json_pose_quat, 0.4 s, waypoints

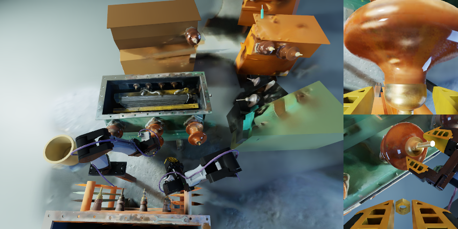R 52 -34 801, 80 43 -42, -17 83 53, 14. L 145 73 736, 35 -25 -90, 24 -91 34, 57. Camera -145 -42 1767, 45 0 -89, 1 -100 1
{"right": {"position": [0.052, -0.034, 0.801], "rotation": [0.455, 0.054, 0.842, 0.285], "gripper": 0.014}, "left": {"position": [0.145, 0.073, 0.736], "rotation": [0.154, 0.964, 0.149, 0.157], "gripper": 0.057}}

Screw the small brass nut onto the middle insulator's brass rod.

{"right": {"position": [0.052, -0.019, 0.796], "rotation": [0.474, 0.028, 0.849, 0.234], "gripper": 0.000}, "left": {"position": [0.124, 0.113, 0.786], "rotation": [0.159, 0.963, 0.147, 0.159]}}
